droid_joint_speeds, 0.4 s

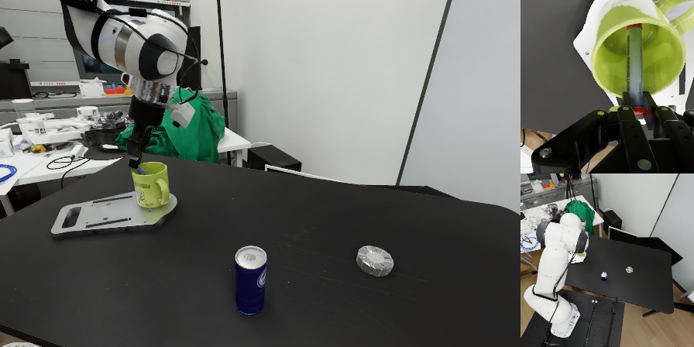R joints -19 38 30 -111 4 140 -104, 588 163 136, -11 33 -94, -95 -30 1, 17. Camera 43 -263 408, 89 17 -43, 20 -98 3

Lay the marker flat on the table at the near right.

[-0.02, -0.15, 0.06, -0.03, 0.05, -0.10, 0.04, 0.99]
